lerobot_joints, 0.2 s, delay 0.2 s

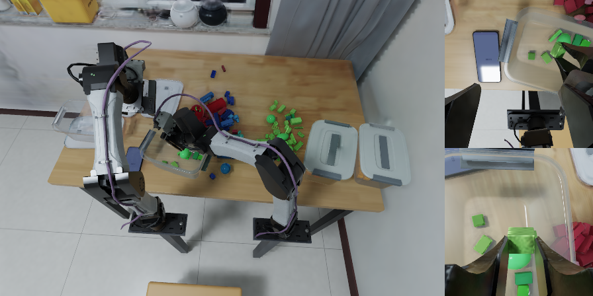R joints 55 104 75 -5 -7 -17, 283 195 147, 37 75 -55, 93 -32 18, 27. L joints 11 86 111 -86 5 10, 283 276 311, 50 1 -86, -1 -100 -2, 86. Camera -197 -21 930, 50 3 -87, 6 -100 0
{"right_j1.pos": 55.2, "right_j2.pos": 103.9, "right_j3.pos": 75.1, "right_j4.pos": -4.6, "right_j5.pos": -7.2, "right_j6.pos": -17.4, "right_grip.pos": 31, "left_j1.pos": 10.9, "left_j2.pos": 85.8, "left_j3.pos": 111.0, "left_j4.pos": -85.5, "left_j5.pos": 4.9, "left_j6.pos": 10.2, "left_grip.pos": 99}

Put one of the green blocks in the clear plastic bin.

{"right_j1.pos": 58.1, "right_j2.pos": 121.8, "right_j3.pos": 84.4, "right_j4.pos": -6.9, "right_j5.pos": -7.6, "right_j6.pos": -16.8, "right_grip.pos": 0, "left_j1.pos": 10.7, "left_j2.pos": 85.6, "left_j3.pos": 110.6, "left_j4.pos": -85.8, "left_j5.pos": 6.1, "left_j6.pos": 9.6, "left_grip.pos": 100}
